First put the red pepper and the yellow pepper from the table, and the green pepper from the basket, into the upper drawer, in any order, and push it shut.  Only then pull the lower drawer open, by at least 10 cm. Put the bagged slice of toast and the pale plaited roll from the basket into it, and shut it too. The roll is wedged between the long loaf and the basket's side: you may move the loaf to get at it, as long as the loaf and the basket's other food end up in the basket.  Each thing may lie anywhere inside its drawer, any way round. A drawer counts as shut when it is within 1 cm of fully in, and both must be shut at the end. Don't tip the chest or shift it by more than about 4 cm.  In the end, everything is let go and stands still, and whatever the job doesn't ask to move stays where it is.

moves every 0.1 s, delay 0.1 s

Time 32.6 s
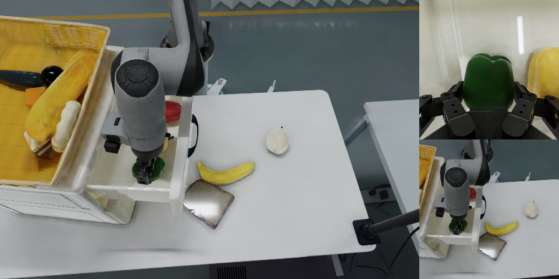C562 R459671322488599491515511598073e466563437

R492500490500497504507
R495500490500498502500
R497501492
R498501495
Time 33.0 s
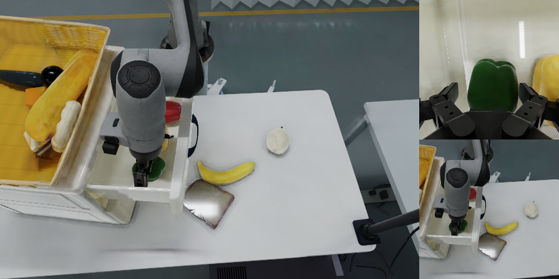C562 R457671320485598490512512599085e467563437

R499501498
hold
R500499502
R500498502
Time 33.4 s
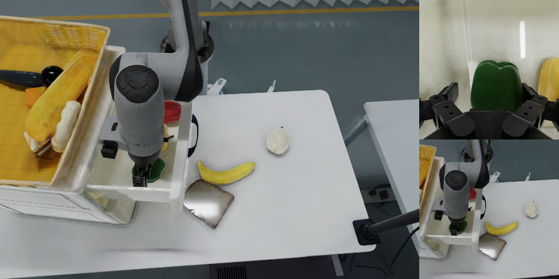C562 R456672319486598490512512599085e466564435

R501498502
R501499502
R501499502
R501499502
R500499502
R500499502
R500499502
R500499502
R500499502
R500499502
R500499502
R500499502
R500499502
R500499502
R500499502
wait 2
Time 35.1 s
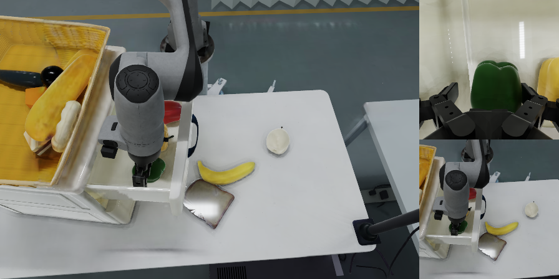C562 R456671319485598491512511599085e466564435

R501501502
hold
hold
hold
hold
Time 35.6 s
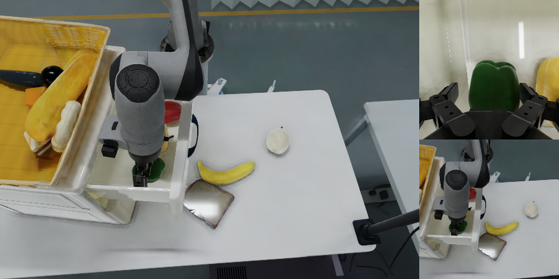C562 R456671320485599491512511599085e467564436

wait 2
R502483501
R505465502
R511441506501500502500
R516424509502500503500
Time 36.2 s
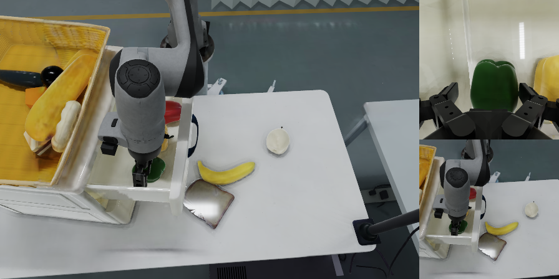C562 R457667320484598491511511599085e468563438

R526419513503501508500
R535422515504501512500
R548442518506502517500
R556460519506503520500
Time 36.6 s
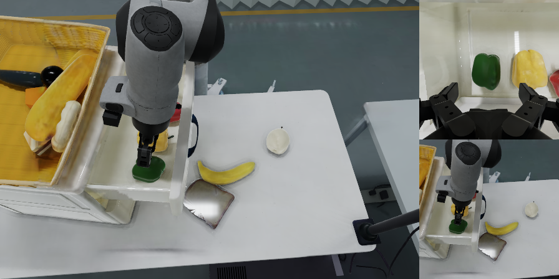C562 R464643325476597494510508599085e473557446

R566487519507504523500
R570506520507504524500
R568520517506503522500
R564529511505503519500
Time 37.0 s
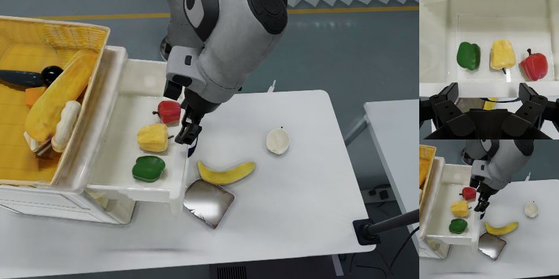C562 R484636336455589502510502600085e481556448

R543533504503503513500
R524534499501503508500
R496534495500503504500
R476533495499503503500
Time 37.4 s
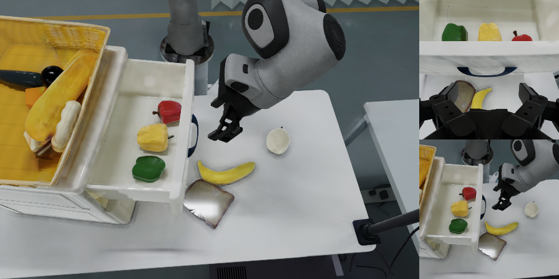C562 R499645342444583506510499599085e487559443

R465526496499502502500
R462519497
R461509498
R461501500
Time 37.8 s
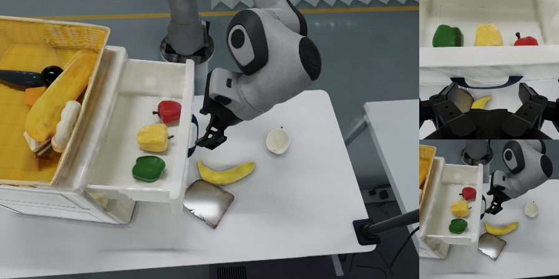C562 R490653342443582509513498599085e485560442

R457496501
R451494503
R444494504
R439493504
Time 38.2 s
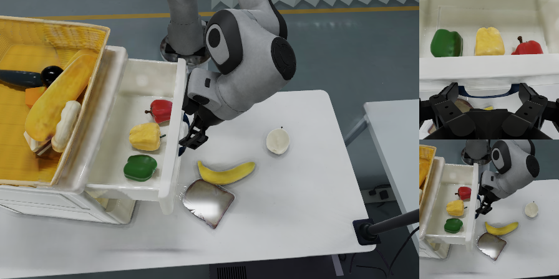C562 R480653343444583509513498599085e482558444

R438493504
R439493504
R441493504
R443494503
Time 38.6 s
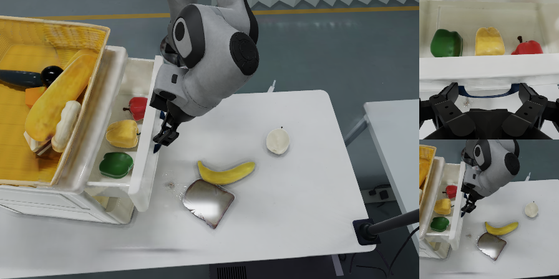C562 R464652345444583509513498599085e478555449

R449494503
R455494502
R461495501
R464495501
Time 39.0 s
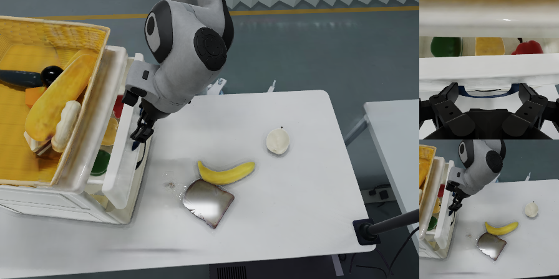C562 R450651346444583508513499599085e476554452

R473495500
R481496499
R488496498
R491496498
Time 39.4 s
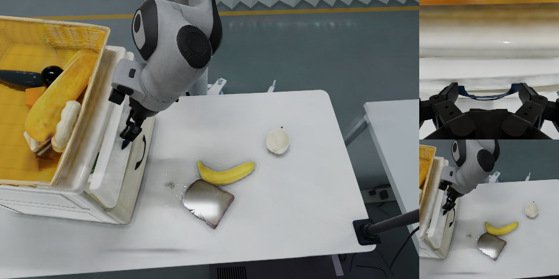C562 R445651347444583508513499599085e475553453

R492496498
R494496498
R494496498
R494496498
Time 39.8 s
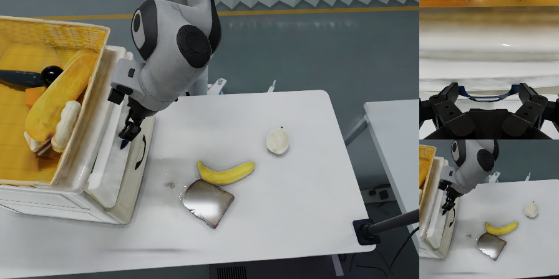C562 R444651347443582508512499599085e475553453

R494496498
R494496498
R512499494500499499474
R530501490502496498474
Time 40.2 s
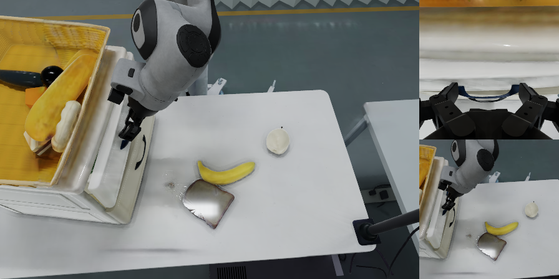C562 R444651347443582507511499599084e475553453

R551511479506488491477
R569522469511480485492
R575535460514474480500
R573544455516471477500
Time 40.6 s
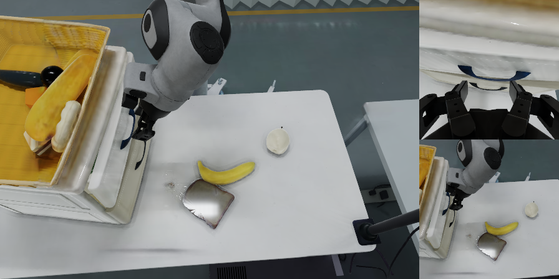C562 R454652343447585503496494600059e476554452

R566551453516469475500
R561553453515468474500
R559553453513467474500
R559551454511467474500
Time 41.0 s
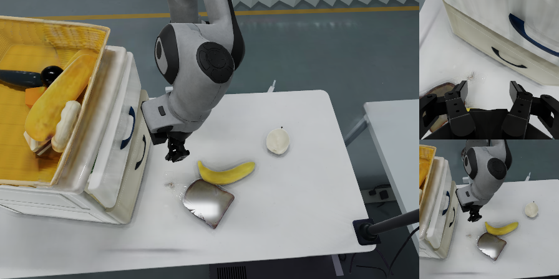C562 R469661334462593501465485592060e476558443

R561553453509467474500
R564556452507467474500
R560565455505471477500
R556573459504476479500
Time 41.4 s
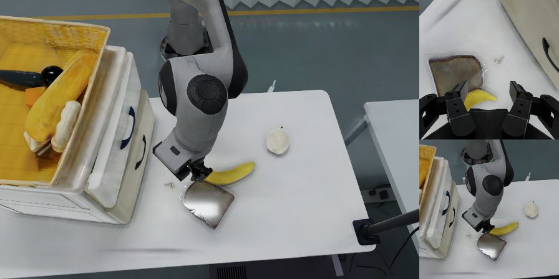C562 R483676321484599498427489567060e472568430

R543569470503486484500
R533561479503494488500
R524540486503499491500
R519521490503501493500
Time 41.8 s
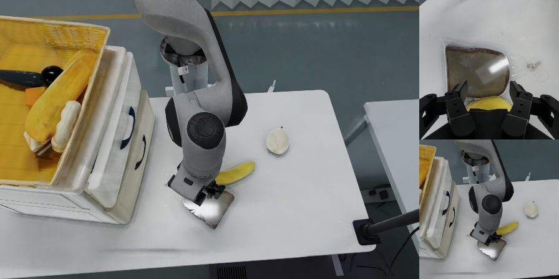C562 R491694314494600498416496554060e470579420

R517508492502502494500
R517504493502502495500
R517505496502502495500
R518506497503501495500
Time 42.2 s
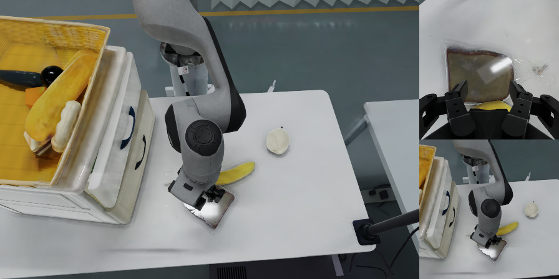C562 R491696312496600498416498554060e470582418

R516507499503501495500
R511507498502501497500
R506506498
R502503499
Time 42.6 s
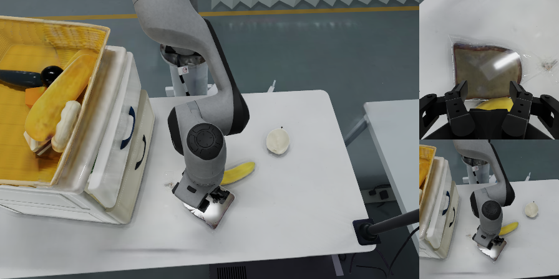C562 R495697312499600499416500554060e470583417

hold
R499498500
R498497501
R499498501
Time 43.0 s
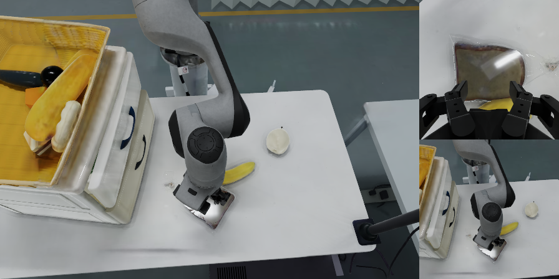C562 R496698311500600500416500555060e470585416

R499498502
R499499502
R498499502
R498499502
R498498502
R499498502
R499498502
R500498502
R500499502
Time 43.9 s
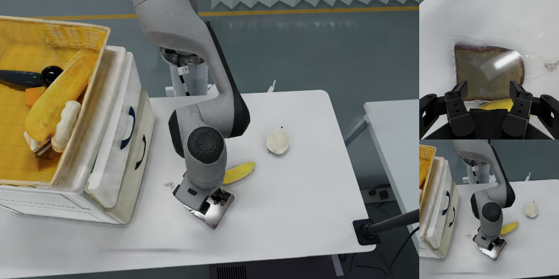C562 R496698311500600500416500555060e470585416

R500500502
R499500503
R499501503
R499500502
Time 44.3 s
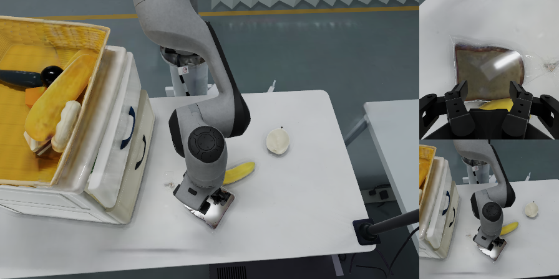C562 R496698311499600500416500555060e470584416

hold
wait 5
R509514495500499499500
R517527491500498499500
R518542490
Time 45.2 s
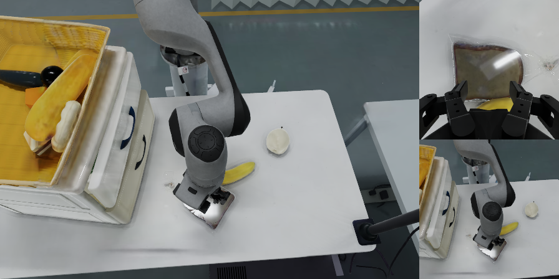C562 R496698312499600500416499554060e471585416

R515553488
R509551486
R504543485
R502528484
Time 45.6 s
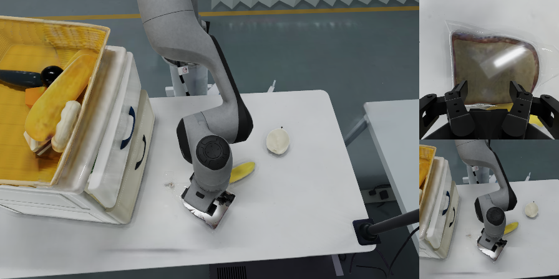C562 R500710313501600502415500553060e472589413

R501515484
R492508485
R482508488498499501500
R465509492
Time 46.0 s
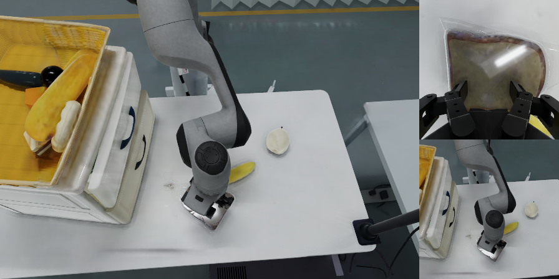C562 R499713312501600501415500553060e472592412

R451509495
R438509500499498501500
R431509506499497501500
R439509516500493500500
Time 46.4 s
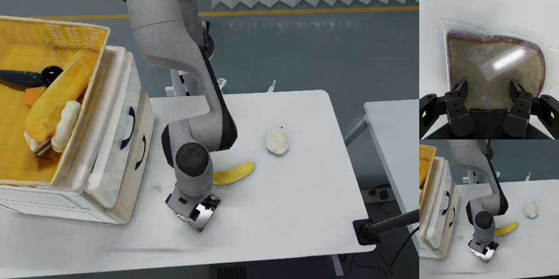C562 R487713311500600500415500552060e467592412

R450509524500489500500
R467509536500483500500
R481509546500478500500
R493509560501476501500
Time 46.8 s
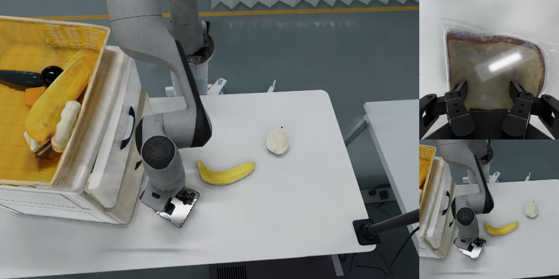C562 R471713316501600499410501543060e460588416

R500508570501476502500
R505508578501482502500
R508508582501488501500
R510508584502494501500
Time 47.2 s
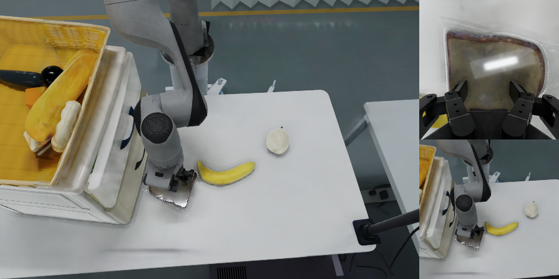C562 R470713331501600499403501525060e458578423

R511508584502497501500
R514508581502499501500
R517508580501501501500
R522508578
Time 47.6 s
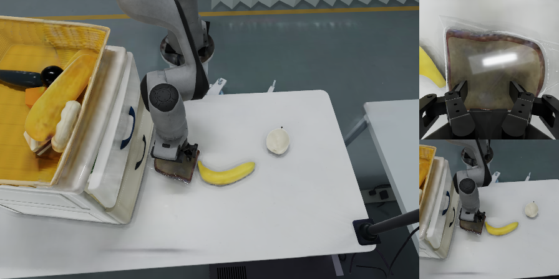C562 R473713352501600499402501522060e460568432

R527508577501499501500
R534508573502494501500
R542508569502489501500
R551508563502486501500
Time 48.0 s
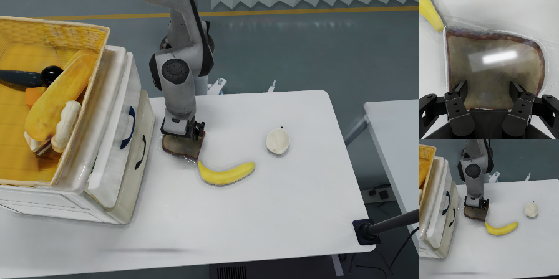C562 R479713371500600498402501520060e464562440

R557507559502485500500
R562507554502485500500
R564507550501486500500
R566507546501490500500
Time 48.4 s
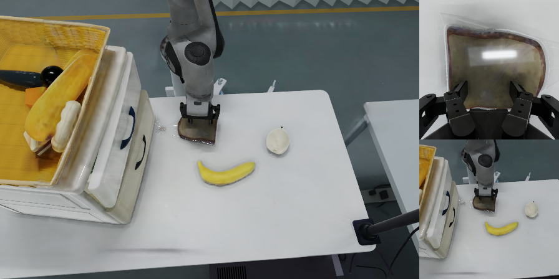C562 R493714386500600499400500506060e471558444

R568507544501492499500
R569507542501495499500
R570507541501496499500
R570507540
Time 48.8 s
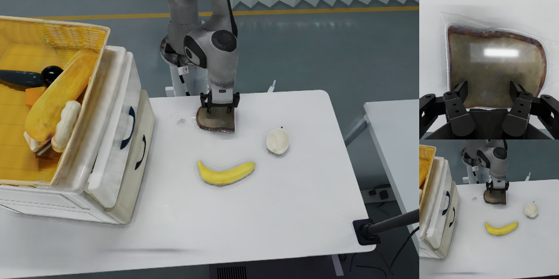C562 R511714397499600499400499499060e478556447

R570507540
R570507540
R570507539
R567508536
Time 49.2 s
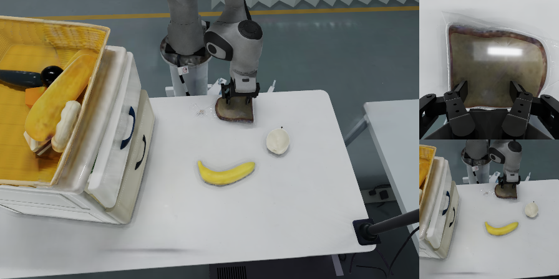C562 R529713408499600499400499498060e486556448

R566508533
R557508525501497500500
R550508517
R537509508
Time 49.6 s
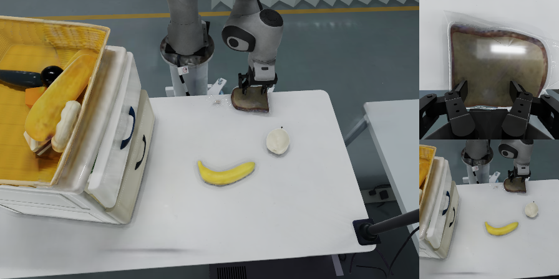C562 R543713417500600499400500497060e493556450

R526509501
R519509498
R516508497
R515508497
